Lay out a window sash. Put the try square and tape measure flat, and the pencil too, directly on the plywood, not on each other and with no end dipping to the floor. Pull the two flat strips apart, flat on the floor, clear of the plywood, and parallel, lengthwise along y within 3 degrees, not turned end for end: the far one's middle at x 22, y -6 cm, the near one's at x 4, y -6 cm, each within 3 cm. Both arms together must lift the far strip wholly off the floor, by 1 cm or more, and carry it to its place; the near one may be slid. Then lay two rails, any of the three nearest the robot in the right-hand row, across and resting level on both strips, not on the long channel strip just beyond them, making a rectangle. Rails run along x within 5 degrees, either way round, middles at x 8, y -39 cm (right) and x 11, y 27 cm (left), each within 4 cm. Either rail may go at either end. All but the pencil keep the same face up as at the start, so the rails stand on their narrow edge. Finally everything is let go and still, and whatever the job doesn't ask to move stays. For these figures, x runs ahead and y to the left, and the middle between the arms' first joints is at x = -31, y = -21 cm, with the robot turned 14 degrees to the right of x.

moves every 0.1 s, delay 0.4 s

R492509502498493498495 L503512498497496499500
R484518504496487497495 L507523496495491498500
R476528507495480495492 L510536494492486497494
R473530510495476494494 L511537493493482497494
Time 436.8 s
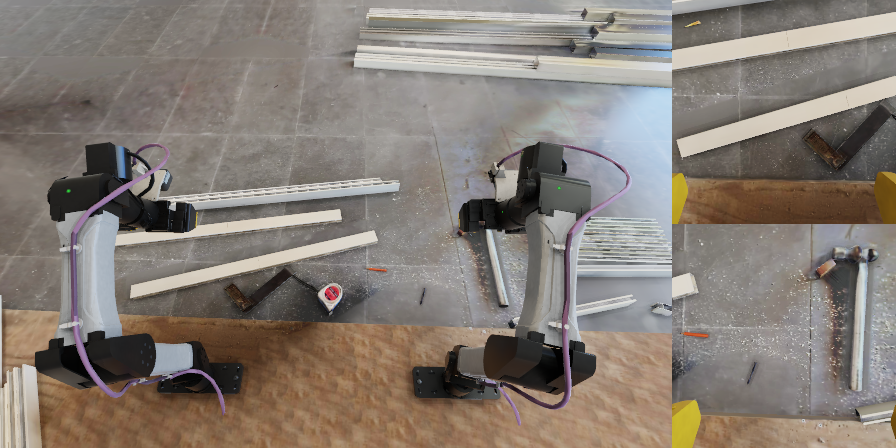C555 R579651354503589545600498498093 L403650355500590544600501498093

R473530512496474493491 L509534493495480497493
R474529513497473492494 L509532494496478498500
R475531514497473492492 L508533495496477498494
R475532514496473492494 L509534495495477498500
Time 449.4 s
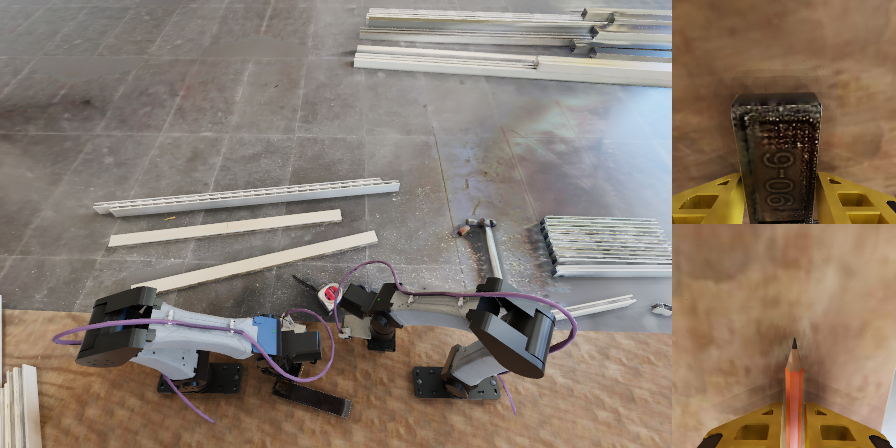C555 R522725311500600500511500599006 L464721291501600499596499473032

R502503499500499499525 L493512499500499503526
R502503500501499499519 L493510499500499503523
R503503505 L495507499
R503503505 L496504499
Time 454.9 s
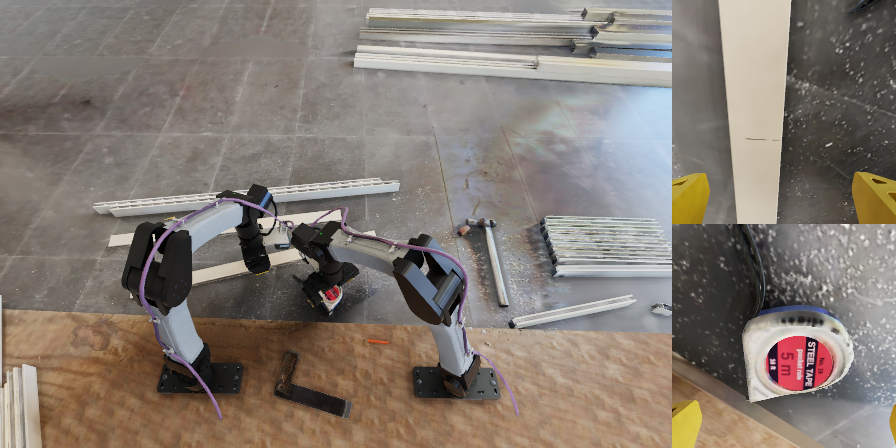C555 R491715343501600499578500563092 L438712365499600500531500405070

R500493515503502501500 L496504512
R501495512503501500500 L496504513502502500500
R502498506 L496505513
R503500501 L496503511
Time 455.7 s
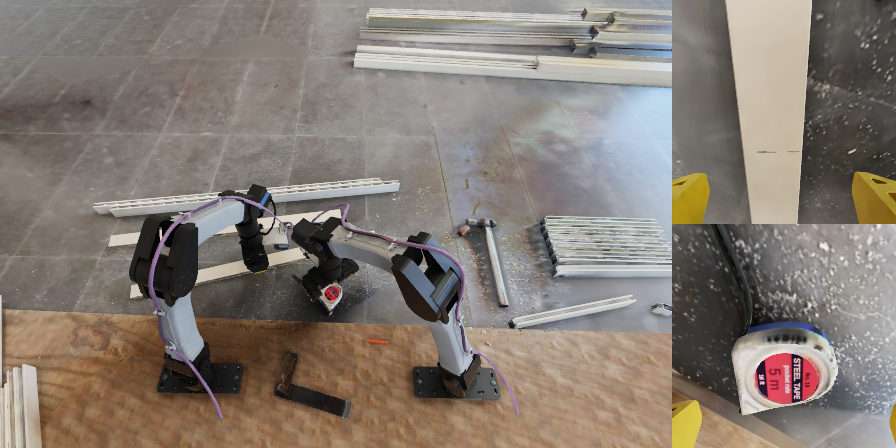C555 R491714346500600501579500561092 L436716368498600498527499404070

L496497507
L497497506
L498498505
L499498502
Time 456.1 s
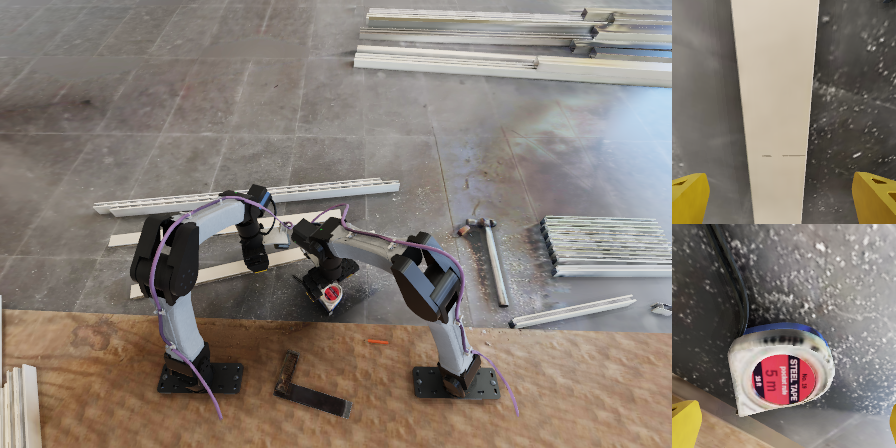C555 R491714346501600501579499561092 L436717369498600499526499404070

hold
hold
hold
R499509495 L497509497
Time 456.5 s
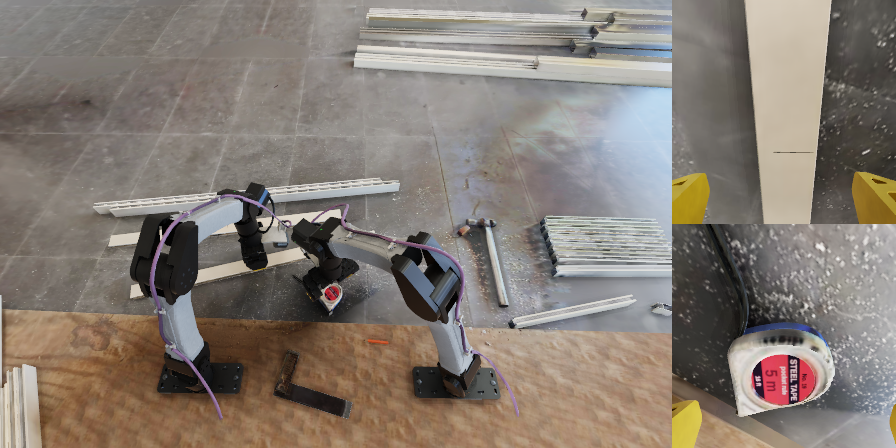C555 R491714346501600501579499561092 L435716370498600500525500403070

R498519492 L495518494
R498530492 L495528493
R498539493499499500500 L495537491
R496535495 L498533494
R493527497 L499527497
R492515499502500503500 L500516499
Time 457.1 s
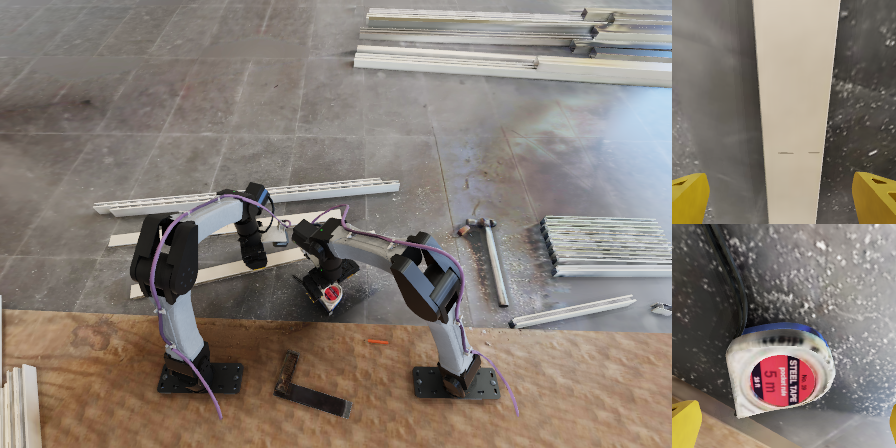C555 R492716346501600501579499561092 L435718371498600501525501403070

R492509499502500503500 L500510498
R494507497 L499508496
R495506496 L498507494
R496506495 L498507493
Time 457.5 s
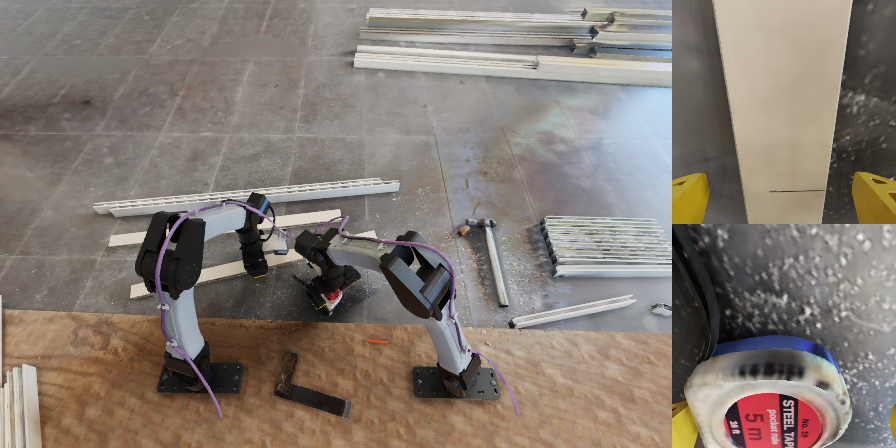C555 R493725345504600499579498561092 L434726370498600499525500403070

R497506495 L498507492
R497506495 L498506493
R498504497 L499503496
R498502499500501501460 L500501499500500500460
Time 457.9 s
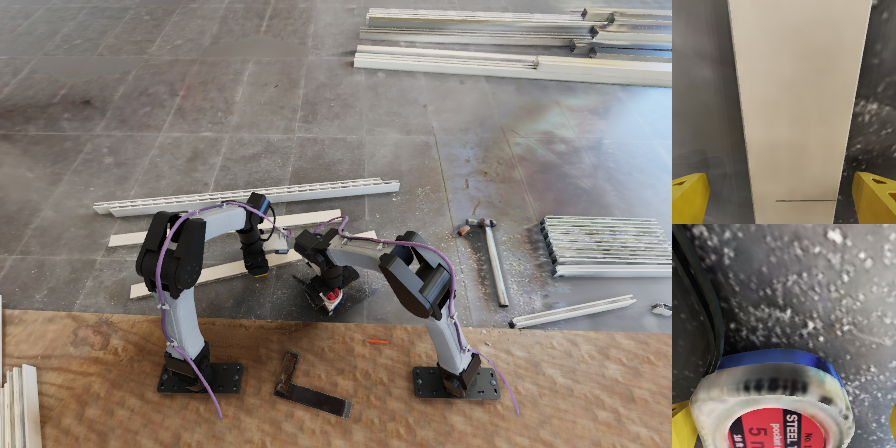C555 R492726346502600500579498561092 L434726371498600501525501403070

R499500500500501501460 L500500500500500500460
R500500499500500500460 L500500500500500500460
R501500499500500500460 L500500500500500500461
R501500499500500500460 L500500500500500500461
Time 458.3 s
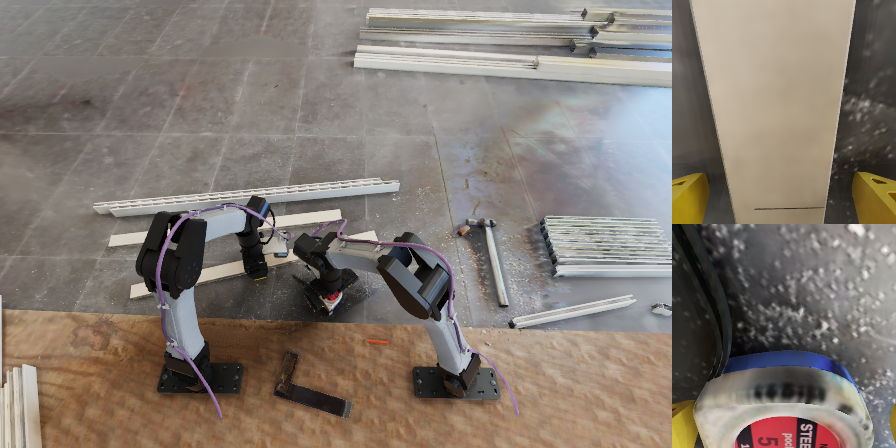C555 R491727345502600500578498562083 L434728369498600500525500403061

R501500499500500500460 L500500500500500500461
R501489499 L500497500
R501480499 L500495500
R500473500 L500493500
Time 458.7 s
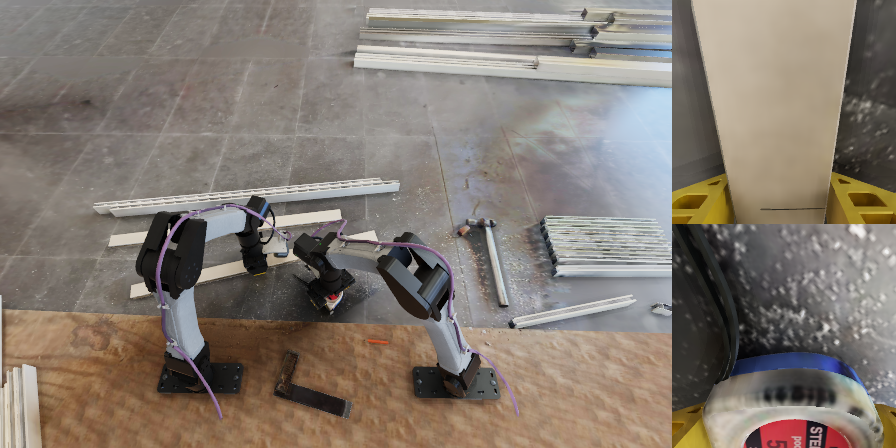C555 R491727345501600501579499562070 L434728369498600500525500403040

R500473500 L500493499
R499468501 L500492500
R497465502 L500491500
R497462503 L500490500
R497462503502500502490 L500489499
R497462502502500503490 L500489500
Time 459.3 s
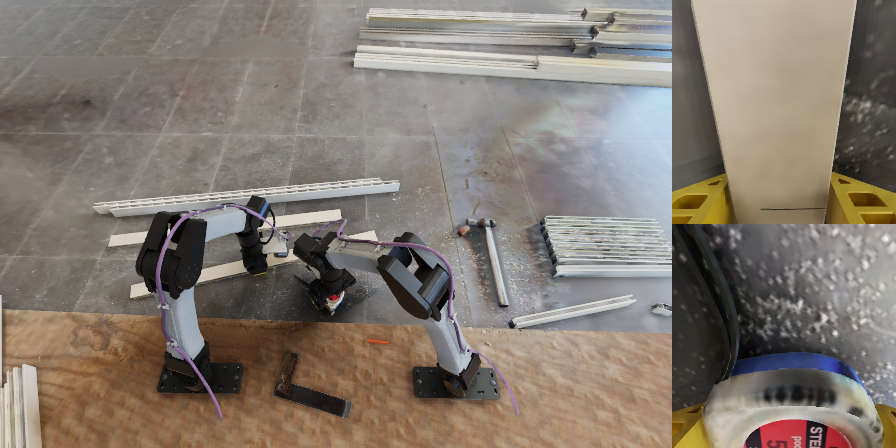C555 R492727344503600499579498562070 L434728369498600500525500403040

R497461502502500503490 L500488500
R497460502503500503490 L500487500
R497461503503500503490 L500486500
R497464503503500504490 L500487500
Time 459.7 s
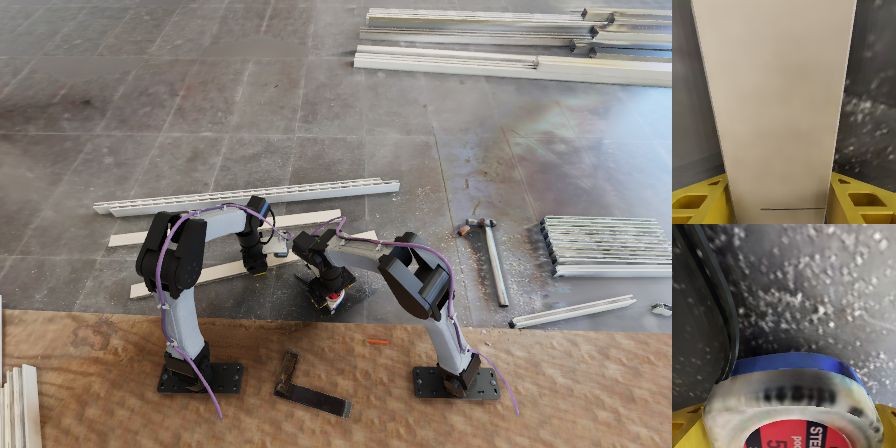C555 R492724344504600498579498562070 L434728369498600500525500403040

R497467502503500503490 L500487499
R497469502503500503490 L500487500
R497470502503500503490 L500487500
R497470503503499504490 L500487500
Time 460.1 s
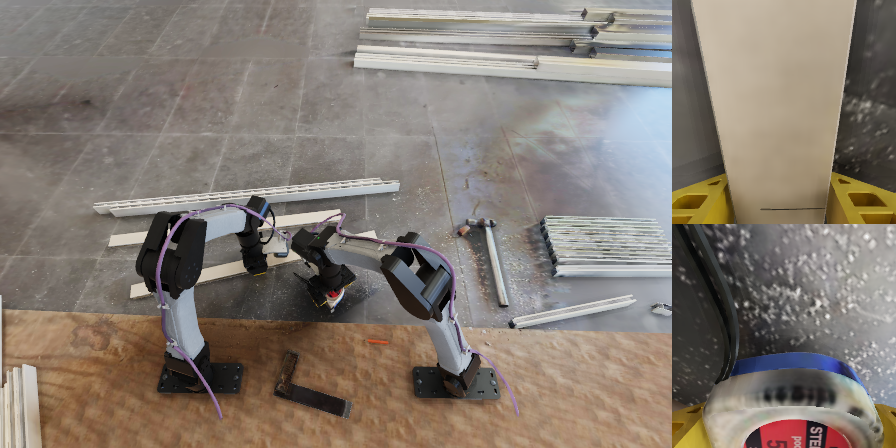C555 R492722344504600498579498561070 L434728369498600500525500403040

R496470503503499504490 L500488500
R496473503503499504490 L501489502
R498482502 L501491504
R501494500 L502494506503500499490
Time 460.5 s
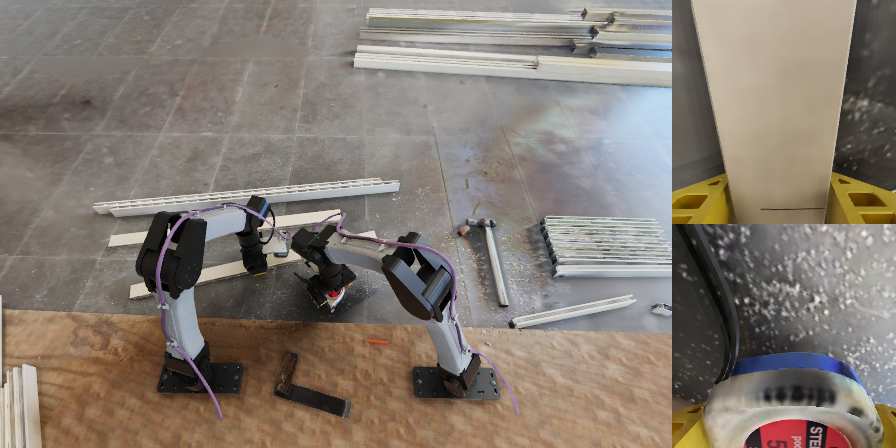C555 R492721344505600498579498561070 L434728369498600499525499403040

R503503498 L502497507503500499490
R501505499 L502499505
R500505500 L502500504
R500505500 L501500504
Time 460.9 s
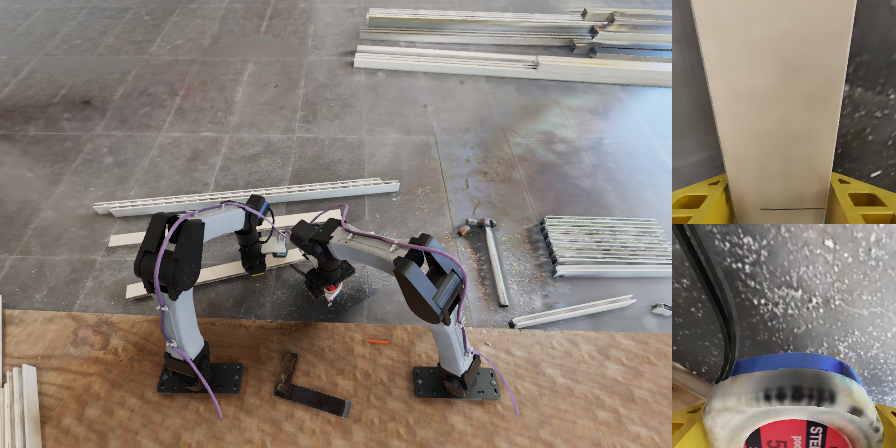C555 R491713345500600502579499561070 L433725367497600497525498403040

R500505500 L501500504
R500505500 L501500504
R500505500 L501500503
R500505500 L501501503
R500505500 L501500502
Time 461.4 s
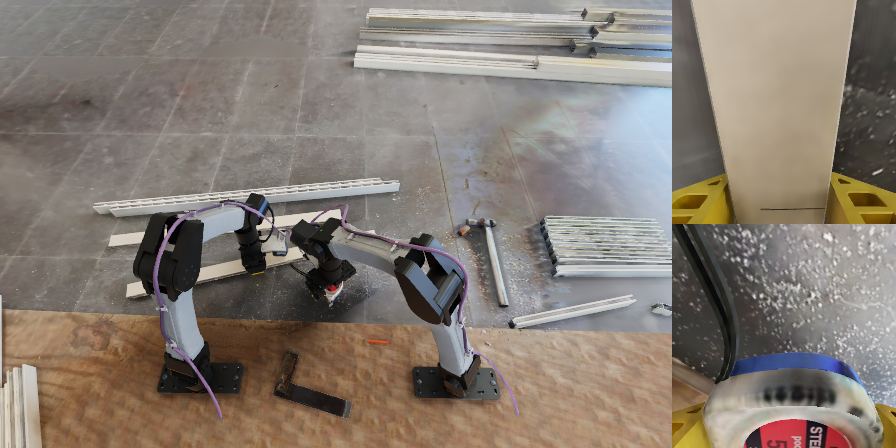C555 R491712345501600501579499561070 L433725368497600498525499403040

R500504500
R500504500
R500504500
R500504500
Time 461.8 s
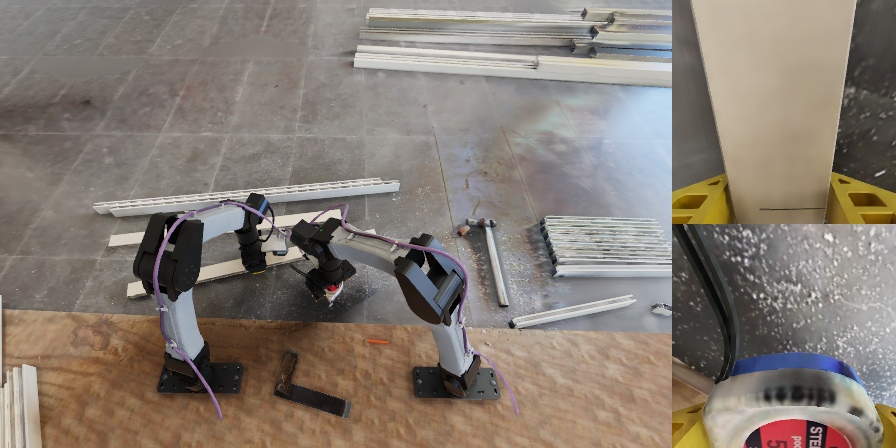C555 R491712345501600501579499562070 L434725368498600499525499403040

R501504489499498499490 L497500490500501500490
R503503478499496499490 L493499481500502500490
R503501466500494500490 L492501476499503500490
R501493461501492502490 L491505474498503500490
R498483462504492505490 L493510481497503501490
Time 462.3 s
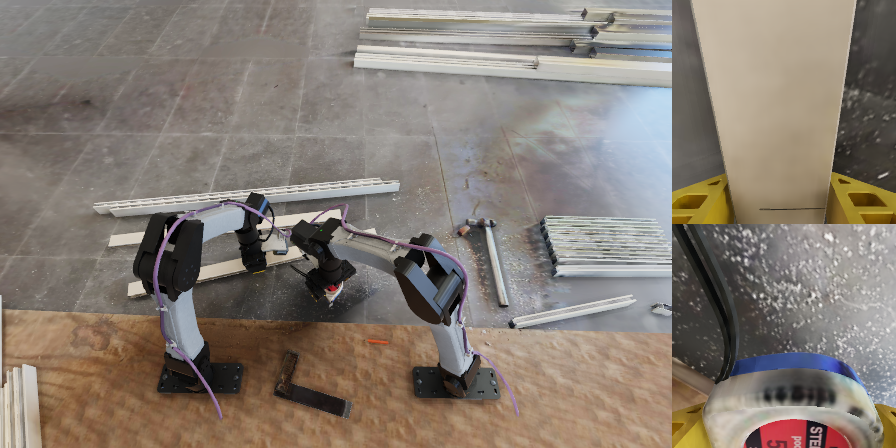C555 R491713344501600501579499562070 L434725369498600499525500403040

R495477466505493508490 L495514486497502501490
R496479466505494507490 L497515490
R498483465504494506490 L497516491
R499486463503495505490 L497517490497500501490
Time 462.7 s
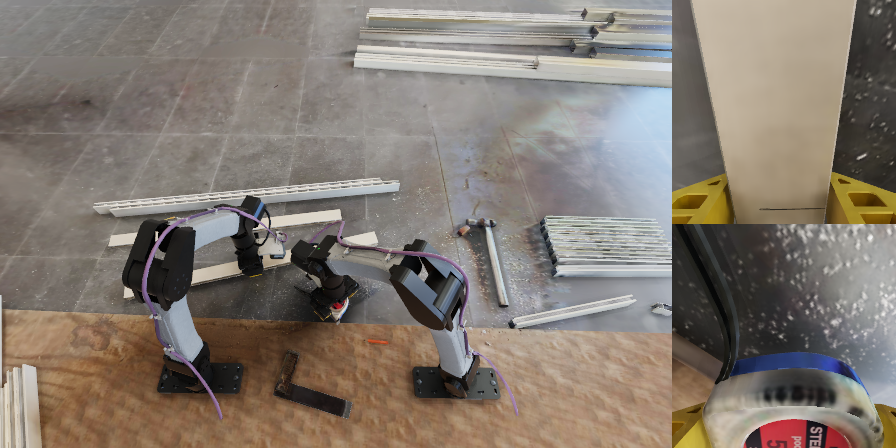C555 R495718332508600496573497568070 L432723365499600502523502403040

R500486463503495505490 L497518490496500501490
R499493468503497506490 L497517490496500501490
R498499475502499506490 L496516489495500501490
R497502482502501505490 L496516488495500501490
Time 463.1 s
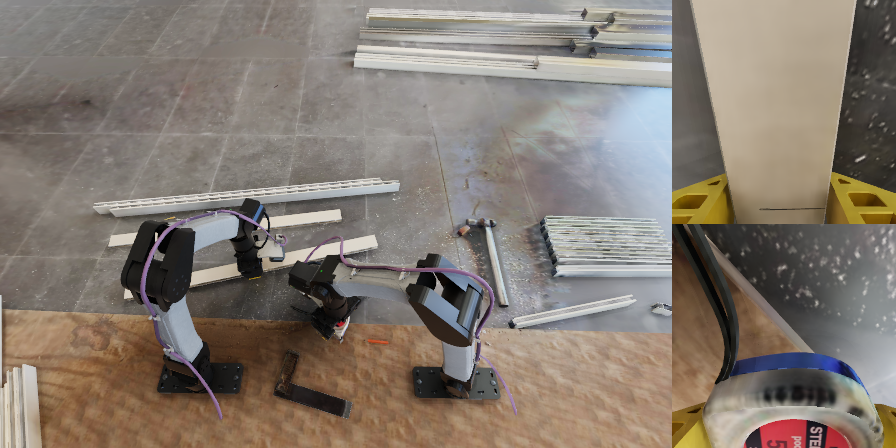C555 R496716320506600499565497576070 L432724364499600503522503402040

R495504490502503506490 L496516487494500502490
R493503494502503506490 L496516486494500502490
R493503497502503506490 L496515486494500502490
R492502498502503506490 L496514488494500501490
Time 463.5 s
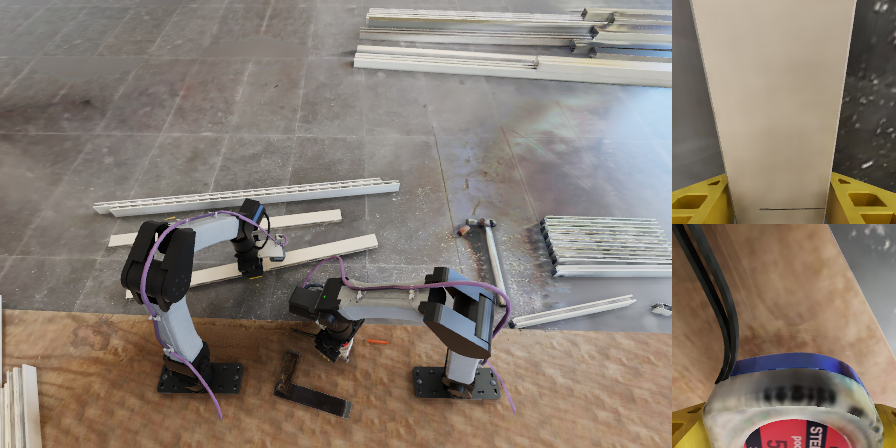C555 R498717309506600499559497581070 L432724365499600505522505402040

R493500498502503505490 L498511491495500501490
R494501498502503504490 L499508495497500501490
R494502499501503504490 L499504497
R495504500501502504490
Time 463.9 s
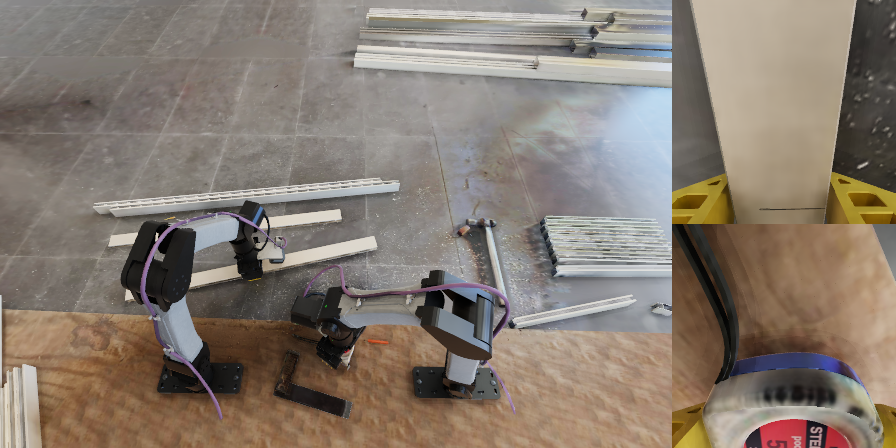C555 R498720306505600500559497581070 L432726363499600503522503402040

R496505500501502503490
R496503500501502503490
R497501500501502502490
R498501499
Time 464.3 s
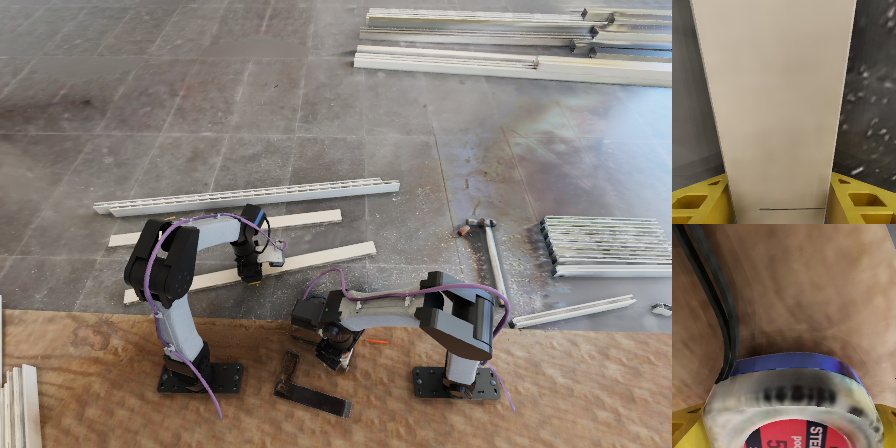C555 R498722306503600500559498580070 L431728362498600500522500402040

R498501499
R498501499500502501524 L500501499500500500526
R498501500500502501524 L500501499500500500526
R498501500500502501521 L500501499499500500524
hold
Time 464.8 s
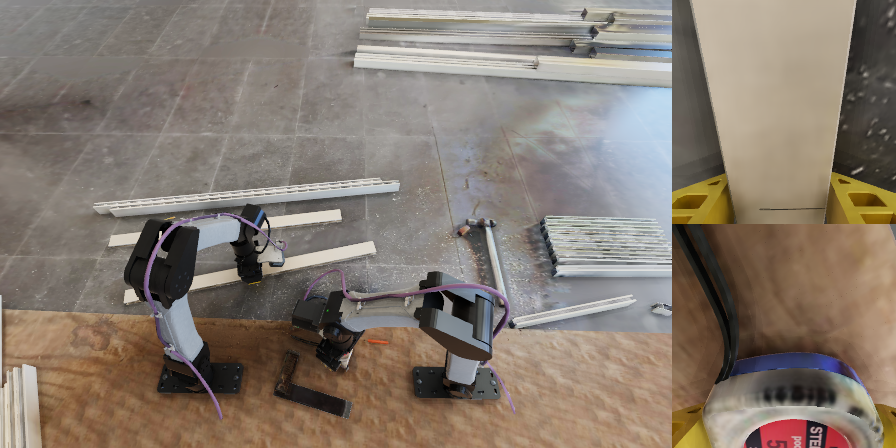C555 R498723306503600500559498580070 L431728362498600500522500402040

L501499501
L501498501
L501498501
L501498501
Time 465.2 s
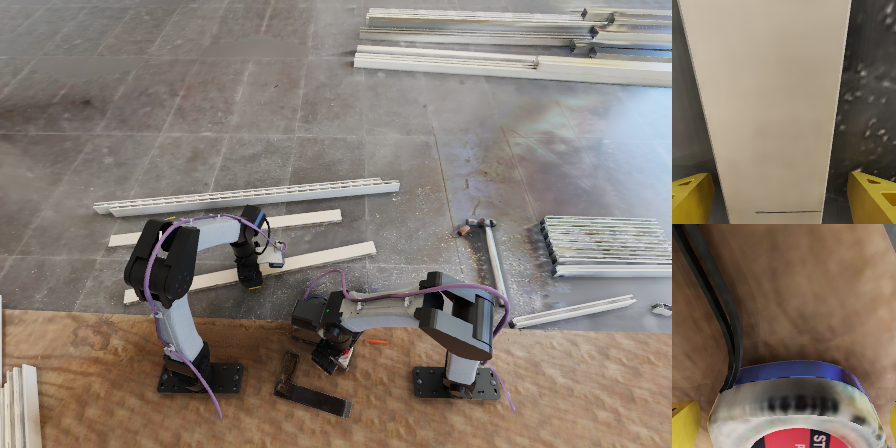C555 R497723306501600501561498580092 L431729361498600500522500402065

L501498501
L501498501
L501498501
L501498500
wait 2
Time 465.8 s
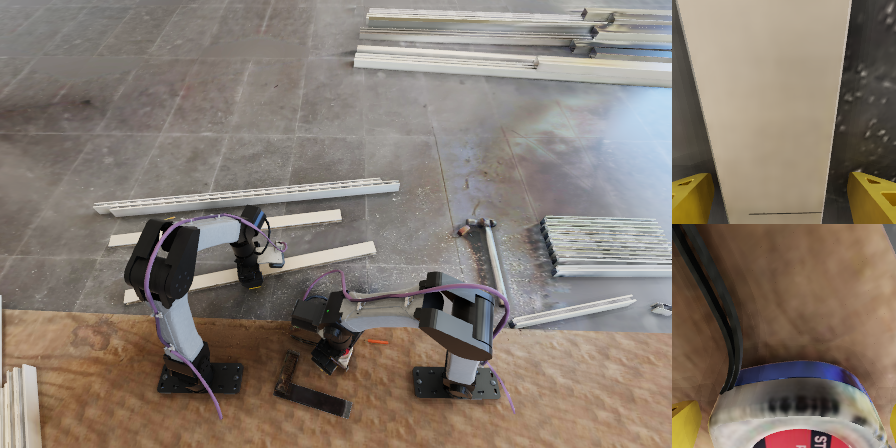C555 R497723306501600501561499579092 L431729362498600500522500402065

hold
hold
hold
hold
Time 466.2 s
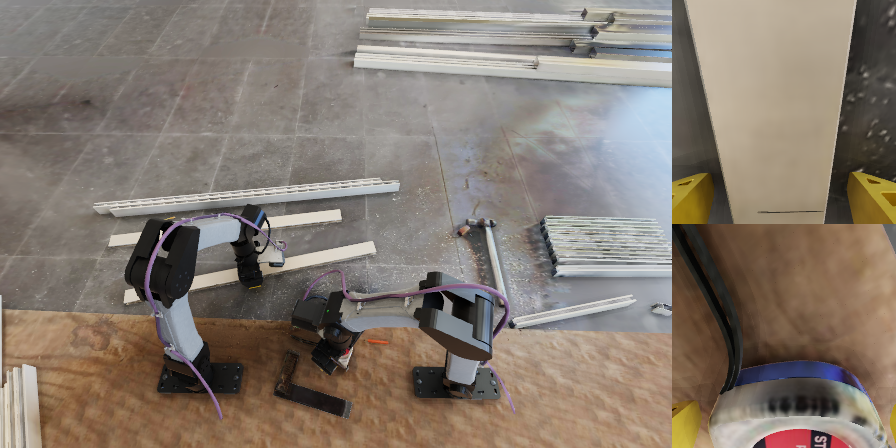C555 R497723306501600501561499579092 L431728362498600499522500402065

R500494500 L501494502
R498488500 L502489503
R498480500 L502482503
R497471501 L501478502
R499458505500503501500 L498466499
R503447508500506502500 L496453499
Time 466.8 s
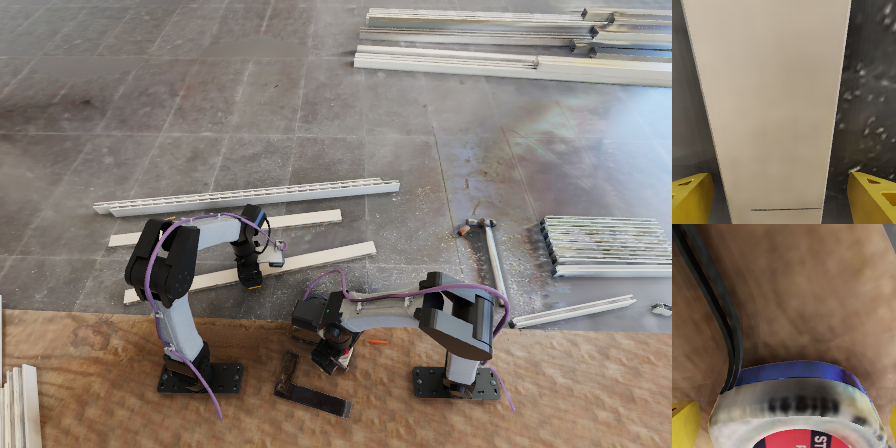C555 R497723306501600501561498579092 L431728362497600499522499402065

R505453519500514504500 L486454507
R507464529499521505500 L475461513503501499500
R509479537498527504500 L466477517501502499500
R508486538497529504500 L464487517500504500500
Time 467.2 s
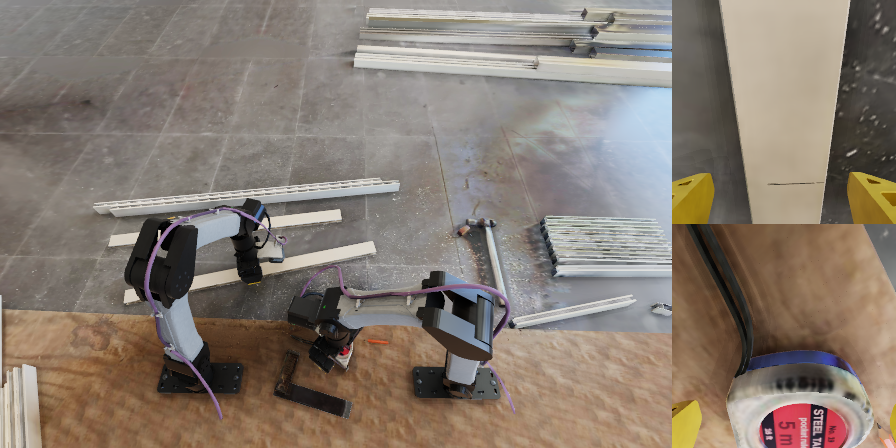C555 R495718307502600501561498579092 L431723363497600497522498402065

R503488537497528505495 L466491520500505500500
R500490537497528505495 L467496521499506500500
R499493538497529505495 L467500521498506500500
R500495538497529505500 L466500521498506500500
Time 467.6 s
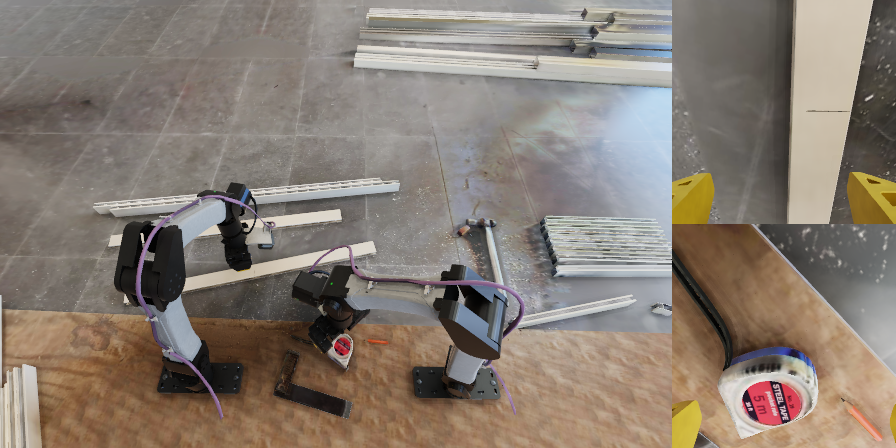C555 R497710315499600500575501566092 L424712368498600500524501403065

R499495540497529505500 L467500521498506500500
R497494541498529506500 L467499521498506500500
R496493543499529507500 L467500520498506500500
R497494542499530507500 L467500519498506500500
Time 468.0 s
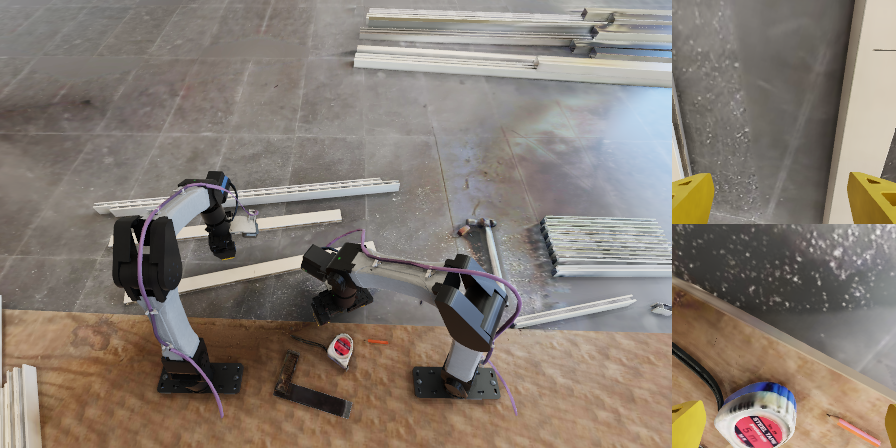C555 R498709326495600498591506542087 L413710377498600501522502402065

R496493544499530507495 L467500519497506500505
R495494546500530508495 L467500519497505499505
R494494546500530508495 L467501519497505499500
R495494546500530508500 L467502517497505499500
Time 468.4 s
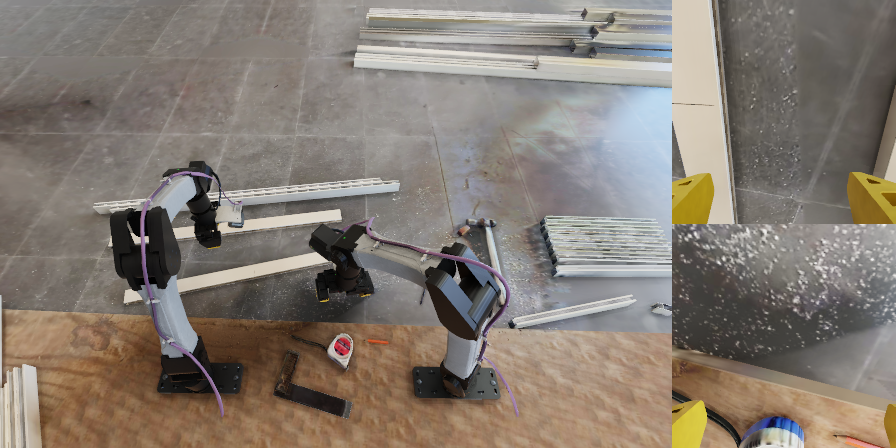C555 R499709337492600496599509515086 L402709385498600502519502402065

R495493547500530508500 L469507516496505499500
R496493548500530507500 L471512515496505499500
R497493548500531507500 L478523509496504499500
R497494548500531507500 L483530504496503499500
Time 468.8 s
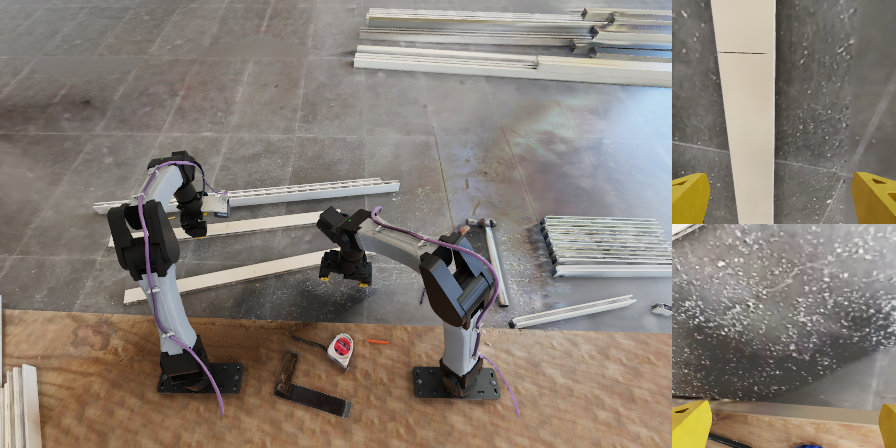C555 R499709349488599497598512486081 L390708394498600503517503402070

R499495547500531507495 L491524499496503499500
R499495548500531507495 L495515501
R499494548500531507495 L496507503
R499494549501531507500 L496503504
